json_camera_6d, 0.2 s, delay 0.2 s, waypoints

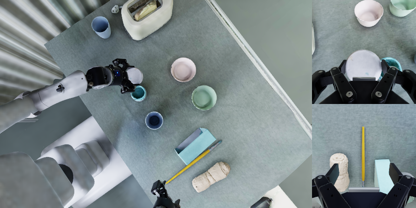R 59 347 868, 25 -12 96, -61 -79 6, 87. L -91 -122 952, 57 -10 82, 27 96 -7, 79. Camera 1044, 0 -8 -100
{"right": {"position": [0.059, 0.347, 0.868], "rotation": [-0.756, 0.597, 0.268, -0.605, -0.794, 0.061], "gripper": 0.087}, "left": {"position": [-0.091, -0.122, 0.952], "rotation": [0.778, -0.259, -0.573, 0.271, 0.960, -0.067], "gripper": 0.079}}

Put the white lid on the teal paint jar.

{"right": {"position": [0.060, 0.347, 0.868], "rotation": [-0.760, 0.594, 0.265, -0.602, -0.796, 0.059], "gripper": 0.088}, "left": {"position": [-0.078, -0.067, 0.949], "rotation": [0.802, -0.123, -0.585, 0.101, 0.992, -0.069], "gripper": 0.073}}
